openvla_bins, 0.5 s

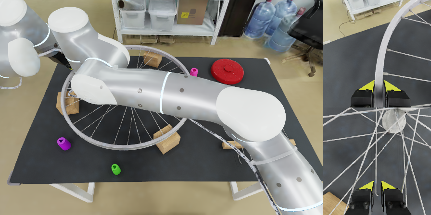R -252 -31 787, -2 54 84, 75 56 -35, 12. L -404 -180 877, 9 27 96, 93 33 -18, 14. Camera 722, 4 -56 -83

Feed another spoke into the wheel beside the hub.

158 112 80 128 128 128 33 128 128 128 128 128 128 0
